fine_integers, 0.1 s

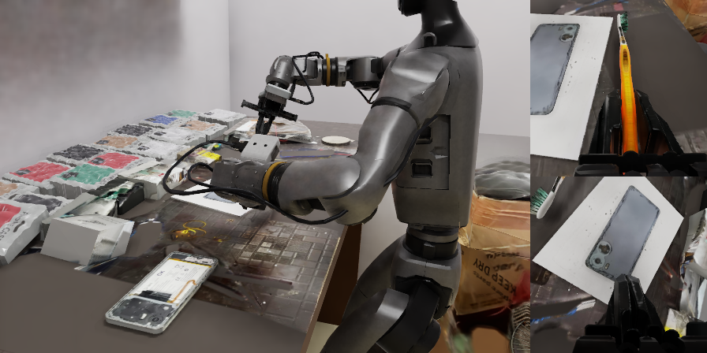R 338 -70 84, 6 58 -81, 85 40 35, 0. L 229 95 33, 1 -88 -47, -100 0 -2, 12. Camera -87 790 339, 41 -85 -33, -90 -43 1
33817,-7007,8362,-13687,-24159,-8154,0,22937,9545,3341,15568,-15802,9525,1161

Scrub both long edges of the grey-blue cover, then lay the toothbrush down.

33682,-6946,8060,-13477,-24188,-8216,0,22775,9562,3012,15611,-15238,9448,0
